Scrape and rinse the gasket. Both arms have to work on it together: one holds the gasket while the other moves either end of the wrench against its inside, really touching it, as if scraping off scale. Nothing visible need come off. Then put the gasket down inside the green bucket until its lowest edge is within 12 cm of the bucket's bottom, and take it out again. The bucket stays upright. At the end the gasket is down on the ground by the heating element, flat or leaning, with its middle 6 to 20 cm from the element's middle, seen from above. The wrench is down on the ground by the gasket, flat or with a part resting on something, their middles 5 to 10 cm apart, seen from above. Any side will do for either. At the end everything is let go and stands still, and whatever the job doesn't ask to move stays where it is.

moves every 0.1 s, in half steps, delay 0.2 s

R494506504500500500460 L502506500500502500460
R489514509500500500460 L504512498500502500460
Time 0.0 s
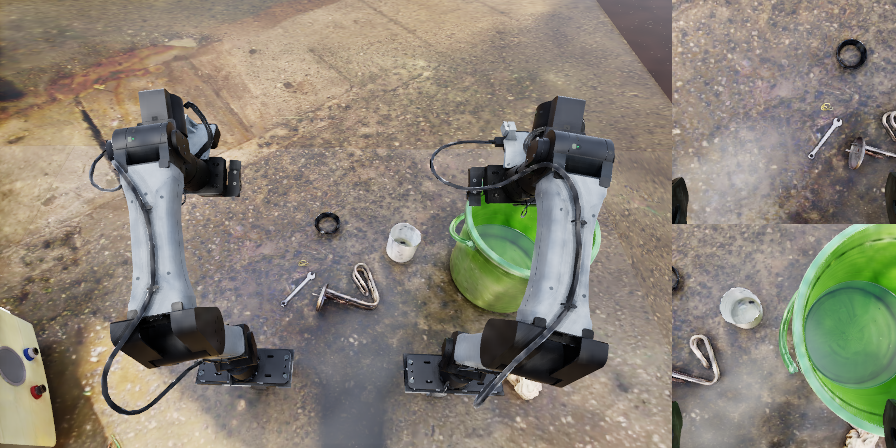C556 R575638366499589546600501499098 L438639371501588547600499499098

R475532520498498500463 L506530498500506500461
R464544529500498500482 L510538497502508500481
R457552537502500500491 L514544497504512502490
R455554541504502498500 L516542501506514502500
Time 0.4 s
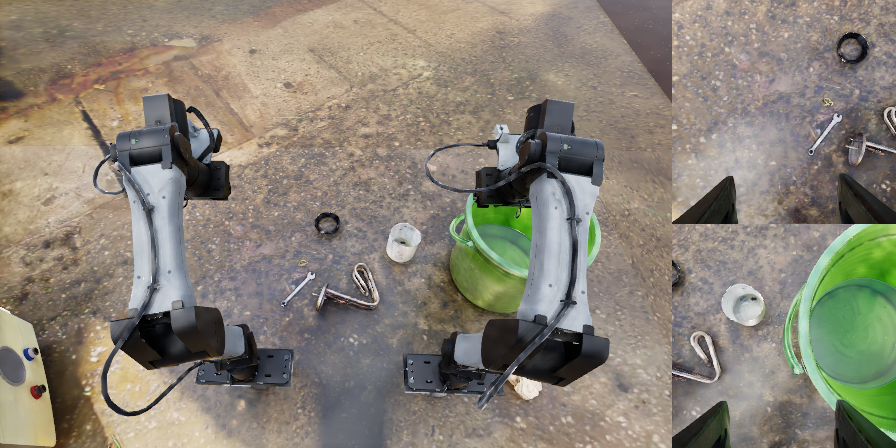C556 R571644368498590543600502502043 L438644369502590543600499499041

R459548545506504498500 L518542505508514501500
R460546549508504497500 L521546507510516501500
R462550551506506500500 L523550506510518499500
R458558553504504500500 L523554506510518499500
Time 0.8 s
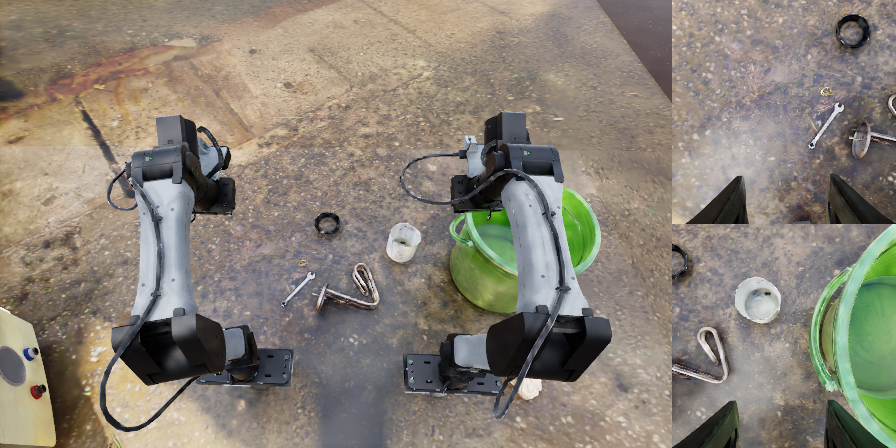C556 R563654372496591542600502505043 L440653368503591542600499494041

R471538540504506500500 L517532511510514499500
R469538540506504500500 L519532511510516501500
R467540543506504500500 L519538511510516501500
R455556547 L522554504508518499500
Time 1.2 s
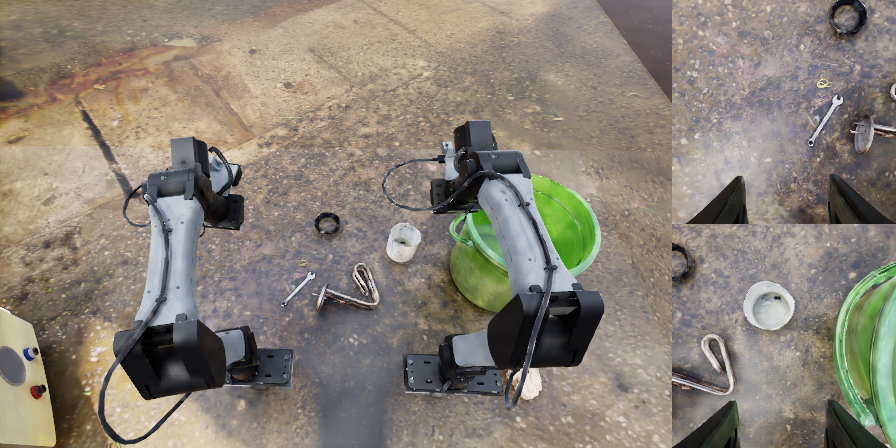C556 R557662378497591541600502505043 L442662367506591542599499488041

R467544539 L518536505508514499500
R467542539502504500500 L519534509510514499500
R465542541504502500500 L521538508510516499500
R455556545 L524554504508518499500
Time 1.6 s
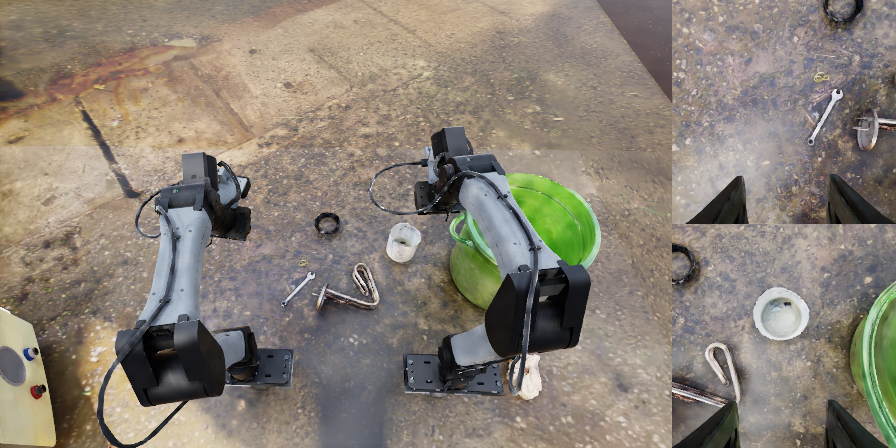C556 R551670383496592540600501506043 L444671366508591541598499483041

R466548533 L518538505508516499500
R466546535 L519536509510516499500
R463544541504502498500 L519538511510516499500
R453556546 L522554504508518499500
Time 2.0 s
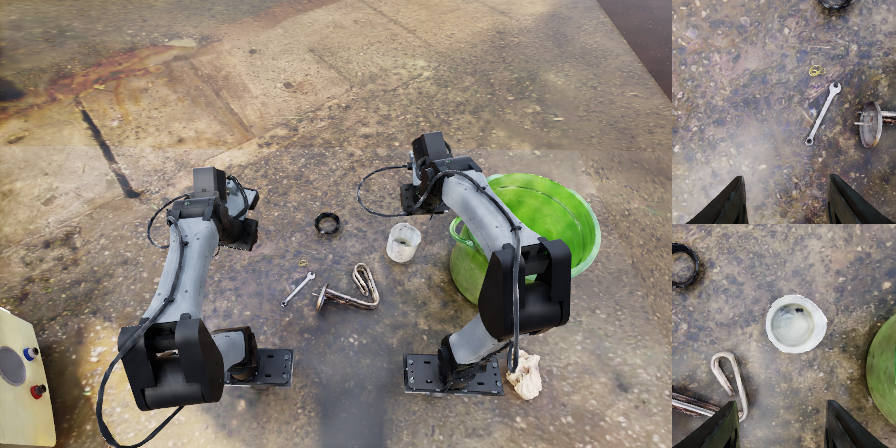C556 R545679387496592539600501507043 L446680365510591540597499477041

R464546535 L520538505508514499500
R466542535502502500500 L519538507508514499500
R465542539 L521540510510516497500
R453558546502500500500 L523556506508518497500
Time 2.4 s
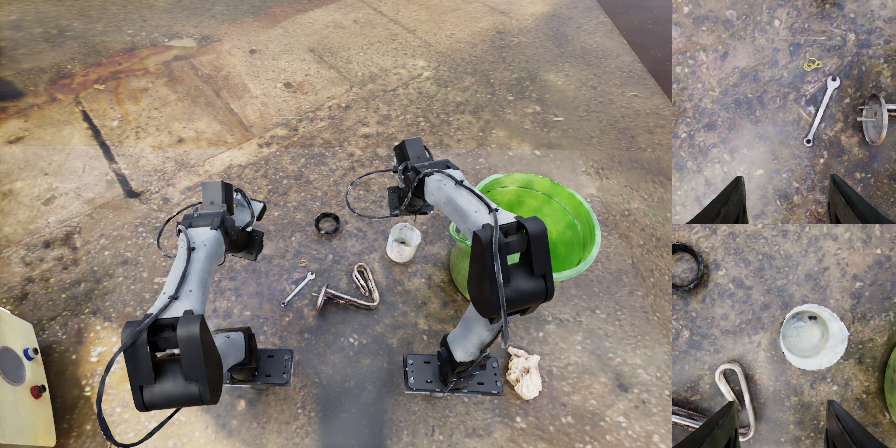C556 R539687392496592538600501509043 L448688364512591539596499471041

R461544537 L521542507506514498500
R461536541 L521544508506516498500
R456528549508502501500 L521546510508516497500
R446538558508500501500 L524564504506518498500
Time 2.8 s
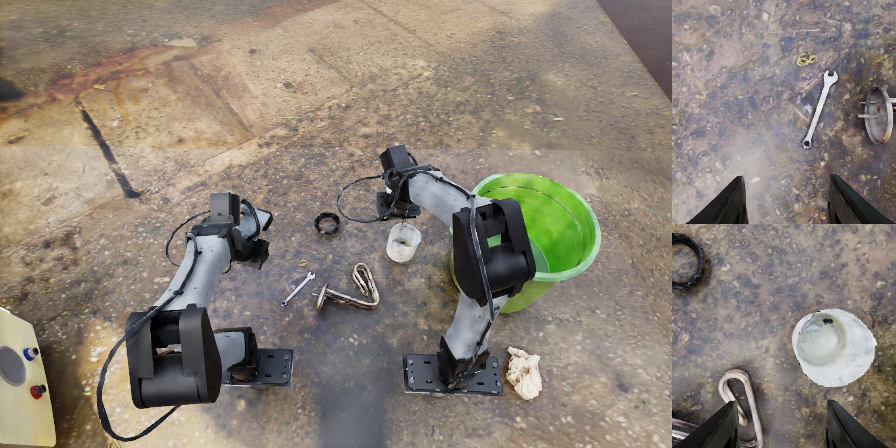C556 R533698395496594534600500510043 L450696364515591539594499466041

R457532545 L520546505504514498500
R461534541 L521542508506516500500
R459534545506502500500 L521544512510516499500
R448546556506500500500 L524562504506518498500
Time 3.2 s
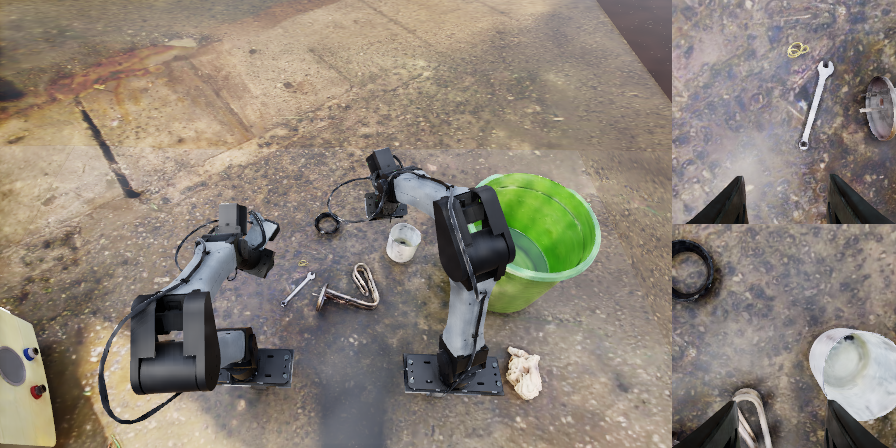C556 R527705400496594534599501511043 L452705363517591537592499461041

R457536541 L520546503504514498500
R459540537 L521542508508514497500
R457538541502502500500 L523542514510516497500
R448548554 L524562504506518498500
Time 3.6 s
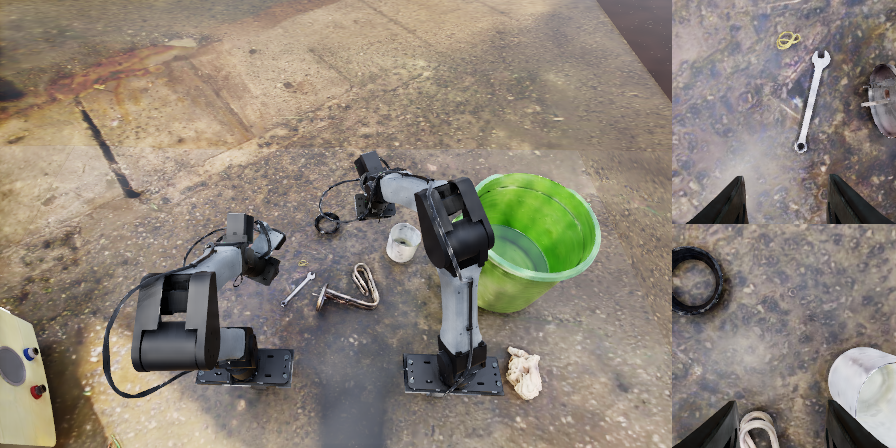C556 R521713405495594534599500512043 L454714362518592535590499455041

R459540539 L520544503506514498500
R460544531502500498500 L521540508510514497500
R458544535502500498500 L523542514512516497500
R447554548502498500500 L525560508508518495500
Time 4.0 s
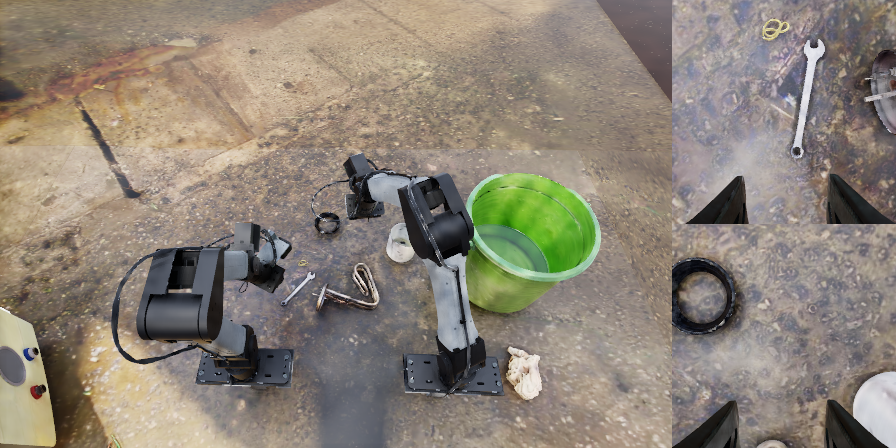C556 R515721410495594533599501513043 L457723361520592533587499451041

R460544533 L520544505506514496500
R464548527 L519538513510514495500
R460550529498500498500 L524540520512514497500
R451560540 L525558512508516497500
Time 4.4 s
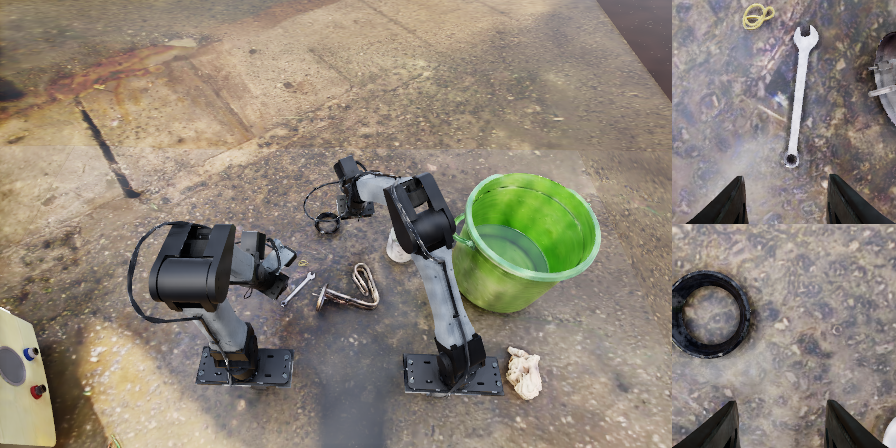C556 R509729416495594533599501514043 L458732360522592532584498446041

R454576531 L525562506506516498500
R467580516494500496500 L519550515510512497500
R477572512494500494500 L520538521512512495500
R485552509496500496500 L518524521512510495500
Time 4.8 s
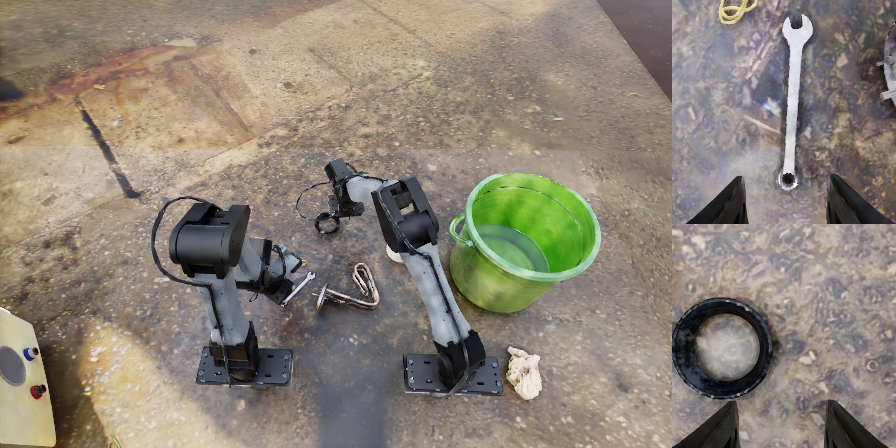C556 R501739423493594534599502515043 L461743359523593528581498441041

R487540509 L516518523512508495500
R488536505 L516514521510508495500
R488536505 L515516515506508496500
R490536501 L515514509504508496500
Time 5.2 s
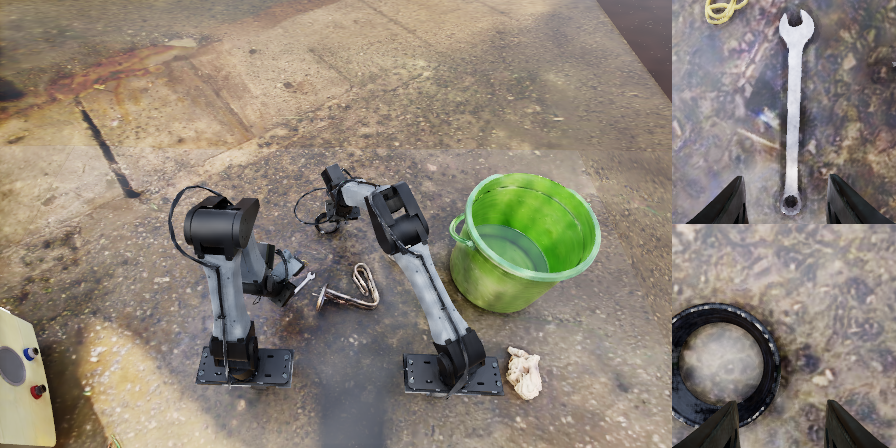C556 R500745425494594533599501516043 L462748361524592531580499440041

R492534499 L512514505502506496500
R492526499 L512512501502506496500
R492524499 L512512499502506496500
R492524499 L512512499502506496500
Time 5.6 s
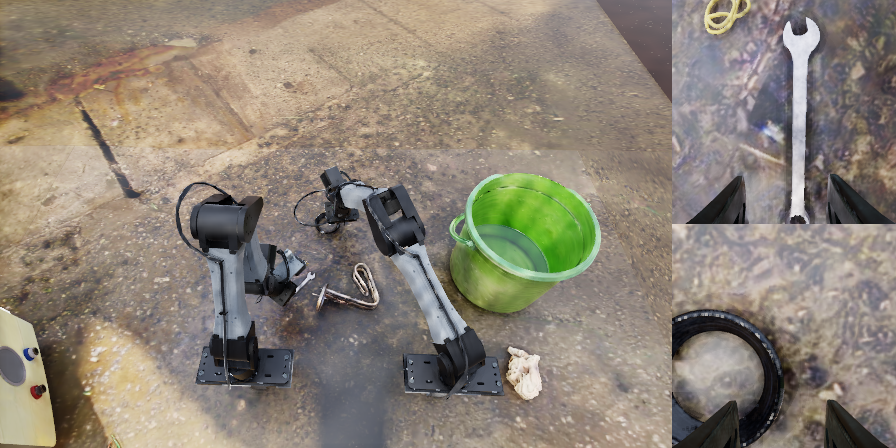C556 R499749426494594532599501516043 L462750363525592532579500439041

R492528501 L512512499500506496500
R492524499 L512508501500506496500
R492520499 L512504499500506496500
R492512499 L510504495
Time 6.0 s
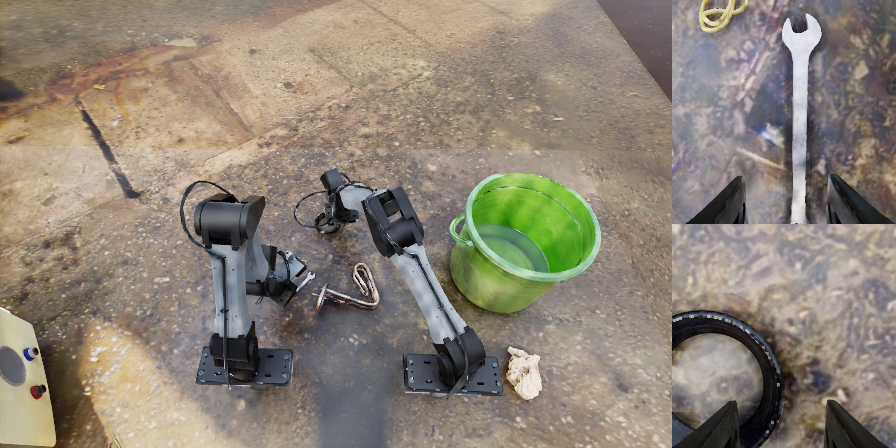C556 R499752426494595532599501516043 L462751363525591532579500438041

R492508501 L510504493
R492508501 L510504493
R492510501 L508502493
R494510498 L506502496
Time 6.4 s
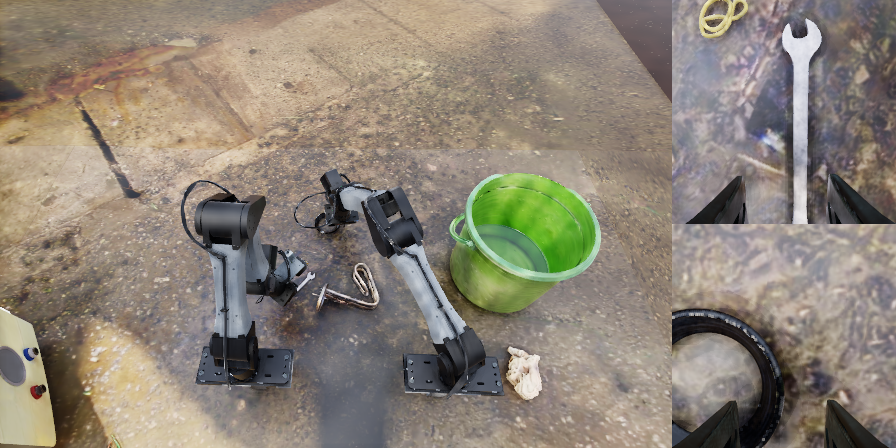C556 R499752426494595532599501516043 L463751363526591532578499437041

R498508496
R502504498
R504500500
R504498502
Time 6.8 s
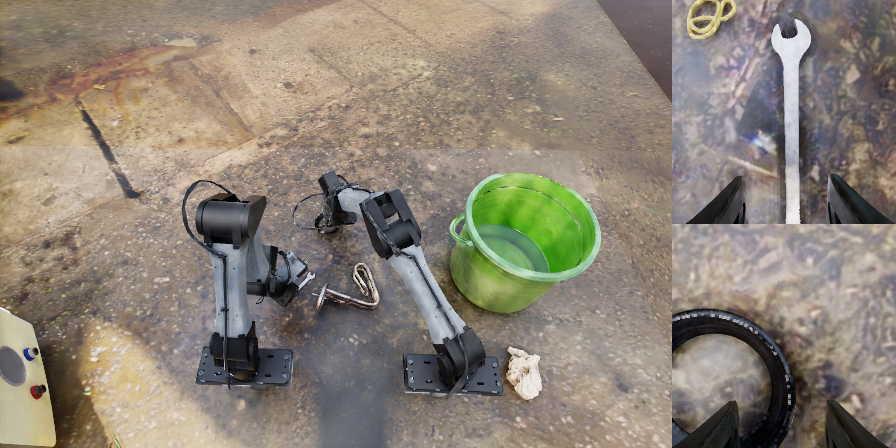C556 R498753426494595532599501516043 L464752363527591531577498436041

hold
R500504502 L502506500
R498506502 L504512500
R496510502 L506516498
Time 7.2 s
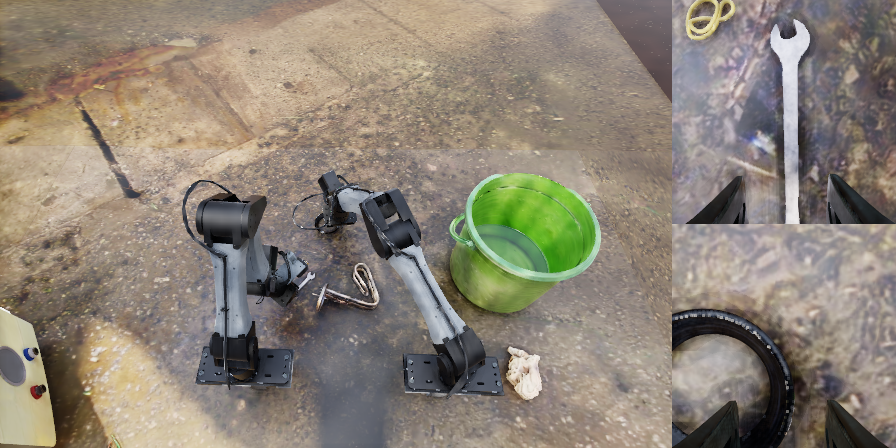C556 R498753426495594532599500515043 L464752363528591531577499436041

R496516498 L506516502
R498518496 L502514506
R500516494 L501514510
R500516494 L497514508
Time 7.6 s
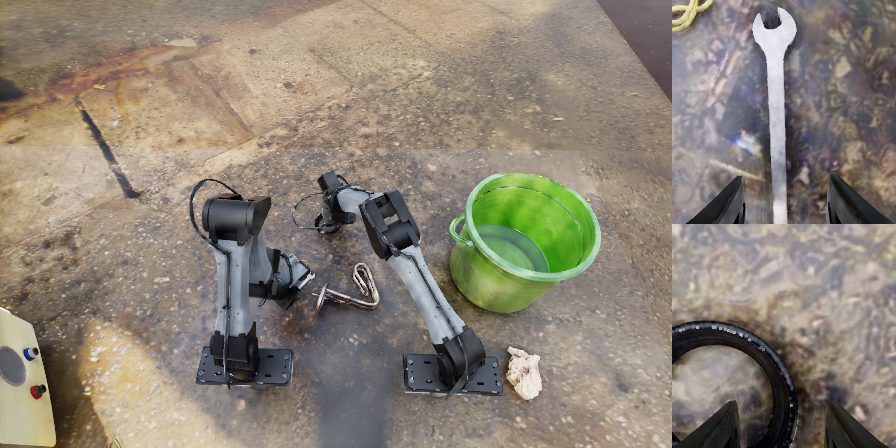C556 R497755427494594533599501515043 L465755361528591529576498435041

R498516496 L497514508
R498516496 L496512506
R498514496 L496510506
R498510496 L496506506
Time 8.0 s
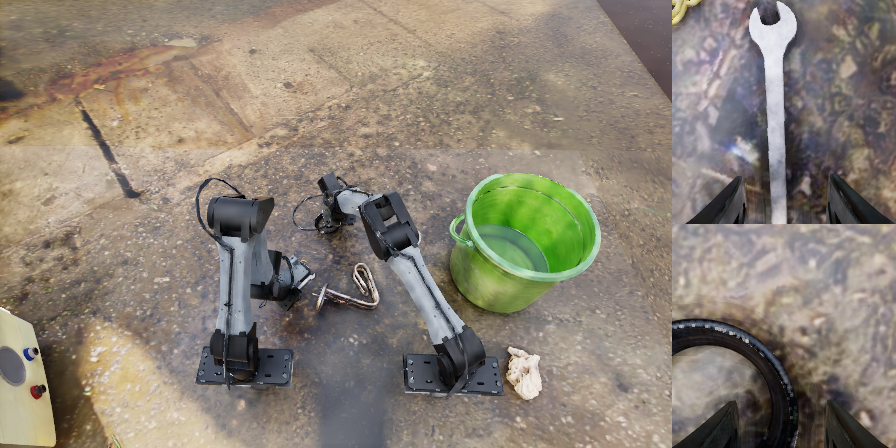C556 R497757427495594532599500515043 L465757362528591530576498435041

R496504498 L496502504
R496502498 L496500504
R496502498 L496500504
R496502500 L496500502
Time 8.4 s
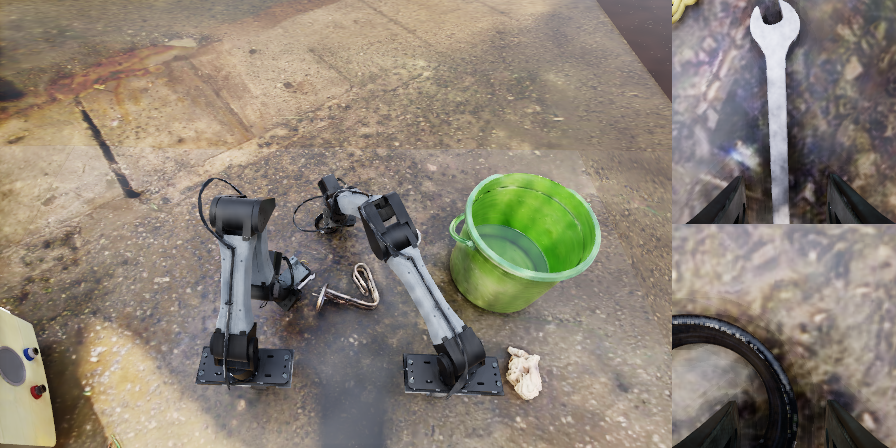C556 R498758426495595532599500515043 L465758362528591531576498435041

R496502500 L496500502
R498502500
R498502498
hold
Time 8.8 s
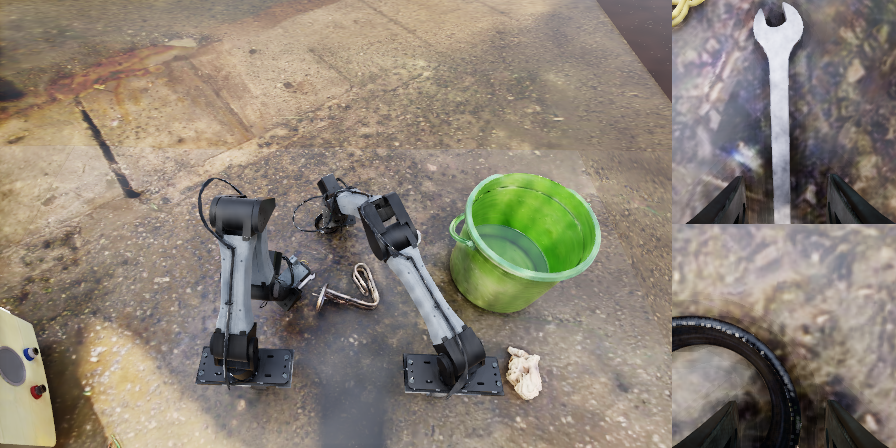C556 R497758427495595532599500515043 L465758362528591531577498436041

hold
hold
L500502500
L500506500
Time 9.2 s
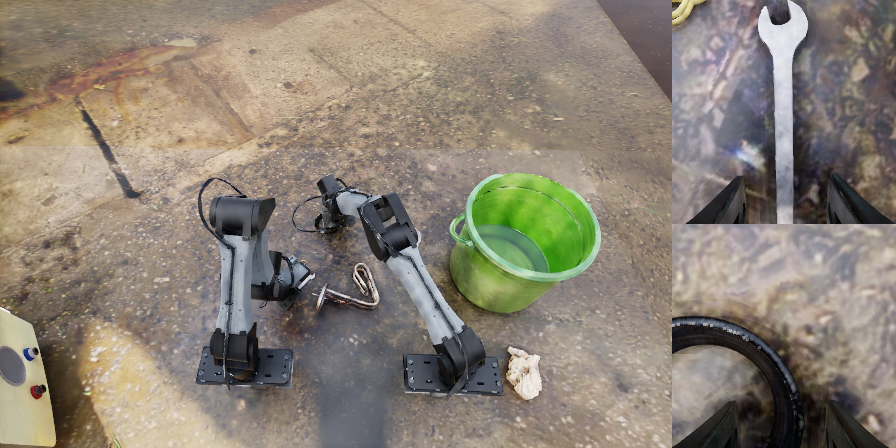C556 R497758427495594532599500515043 L465758363527591531577499436041

L500506500
L500508498
L500506496
L500506494
L500506494
L499506492
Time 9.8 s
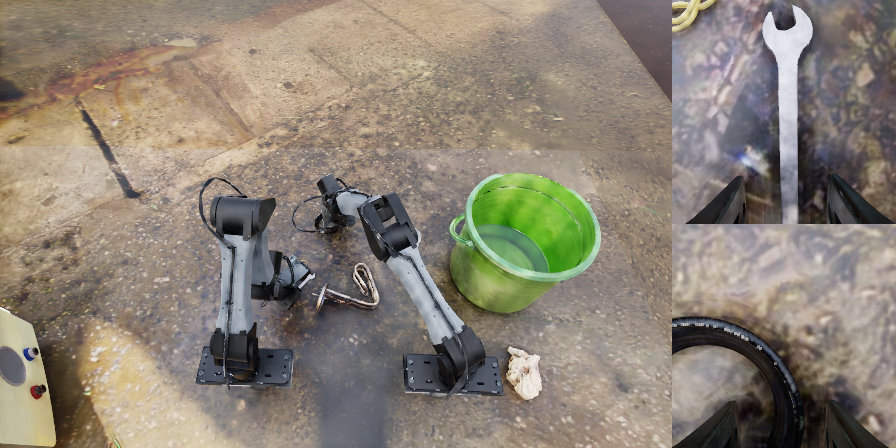C556 R497758427495594532599500515043 L465758363527591532577499436041

L499506492
L499506492
L499506490
L499506490
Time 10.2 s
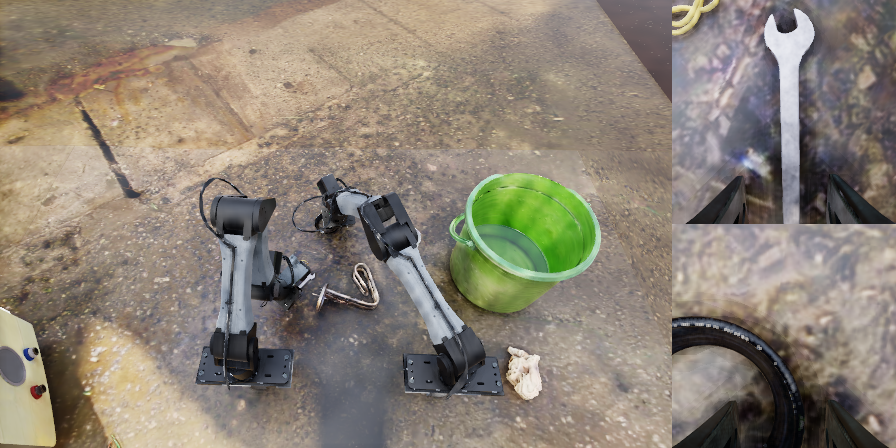C556 R497758427495594533599500515043 L465758364528590533577500436041

L499506490
L499506490
L499506490
L499506490
R502502498498498500460 L499504490496502502460
R502502498498498500460 L499504490496502502460
R502502498498498498480 L497504488496502502482
R504504496498498498488 L499504488496502500494
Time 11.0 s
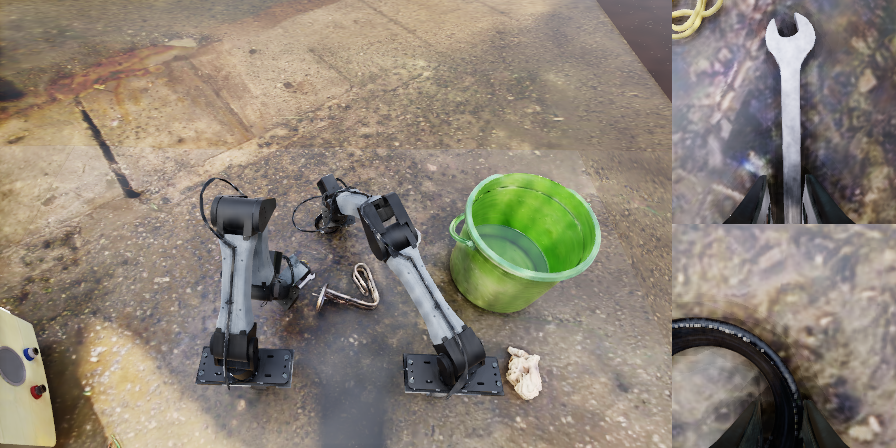C556 R497758427494594533599501515013 L465758364527590534577500436007

R504500496498498498488 L499498488496500500494
R504494494498498498488 L497492490496500500494
R504480494 L497474490494500500494
R503468492502498500490 L495456490492500499494
R507444481508496501490 L493422488486496497494
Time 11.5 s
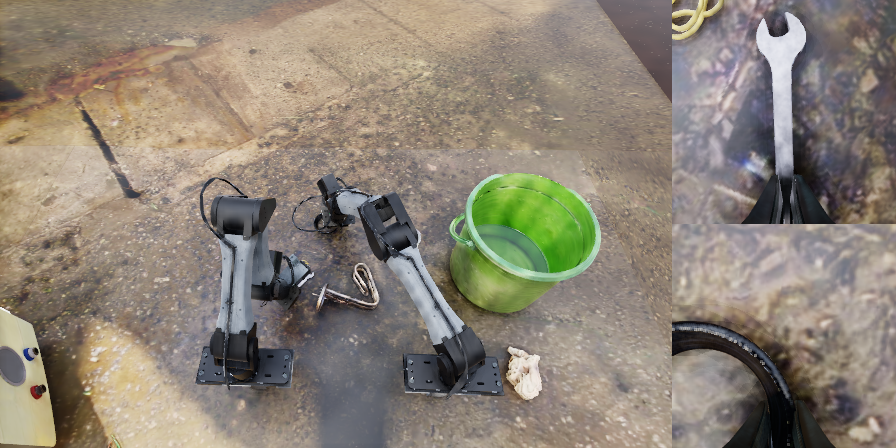C556 R497757427494594533599501515013 L465758364527591532577500436007

R508420475514496505490 L494398494484494495494
R511400461523494508490 L500378498475492494494
R513398455531492510491 L505374492463490491494
R522402442537490511494 L521374482451488488494
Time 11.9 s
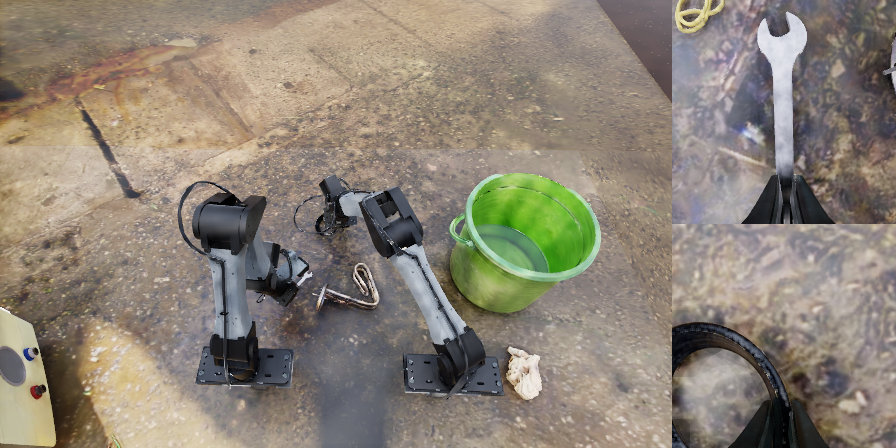C556 R498750423490592539599504516006 L464745362526593526578495437007

R509378461554490520495 L532374472443484486494
R502356470564490525495 L548376464439484486494
R491338485574490531495 L560372466439484486494
R477358520564492527495 L546408465453486489494
